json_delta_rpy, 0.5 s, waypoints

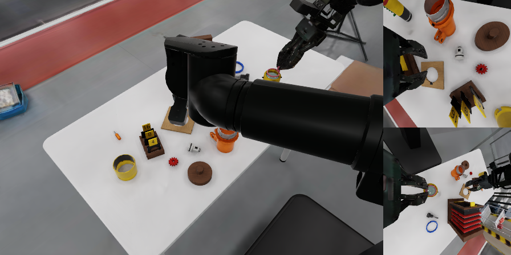R 401 -220 193, 26 42 -87, 86 -51 1, 10. L 549 75 56, 14 -22 -97, 85 53 0, 45. Camera 73 535 789, 45 -44 -77, -70 -71 0

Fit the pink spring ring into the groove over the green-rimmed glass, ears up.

{"right": {"position": {"x": -0.3, "y": 0.4, "z": -4.7}, "rotation": {"roll": 0.1, "pitch": 0.1, "yaw": 0.1}, "grip": 0.00}, "left": {"rotation": {"roll": -0.1, "pitch": 0.0, "yaw": 0.1}, "grip": 0.47}}
